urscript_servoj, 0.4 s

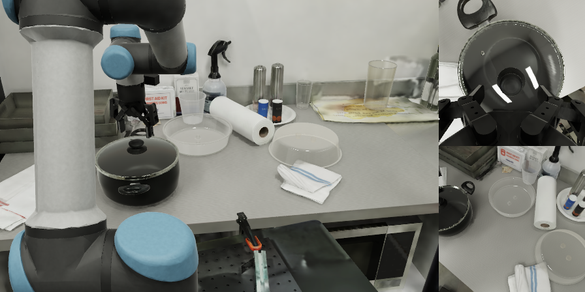R joints -181 -64 97 -123 -90 25, 616 120 190, 0 0 -100, -44 -90 0, 85. Camera -483 -68 734, 88 -4 -47, -5 -100 0
servoj([-3.1625, -1.1237, 1.6947, -2.1402, -1.5749, 0.4309])
rq_move(1)

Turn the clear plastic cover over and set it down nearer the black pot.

servoj([-3.3291, -0.9559, 1.4980, -2.2251, -1.5553, 0.2787])
rq_move(0)
